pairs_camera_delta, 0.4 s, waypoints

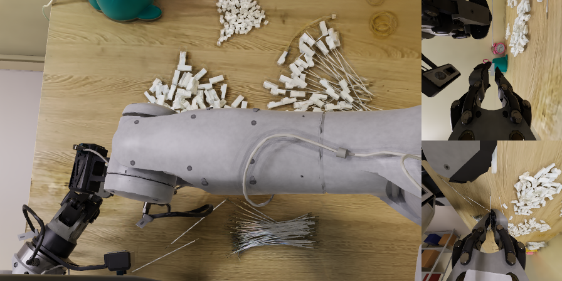R -69 60 850, 0 19 98, 17 -97 18, 0. L -163 52 861, 57 -81 15, -1 17 98, 7. Camera 965, 0 -18 -98

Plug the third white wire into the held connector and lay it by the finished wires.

R: position x=-5 y=-4 z=-1 rotation rx=+0.6 ry=+0.2 rz=-0.3 grip=-1 | L: position x=+2 y=+1 z=+0 rotation rx=+0.0 ry=+0.0 rz=+0.2 grip=-7
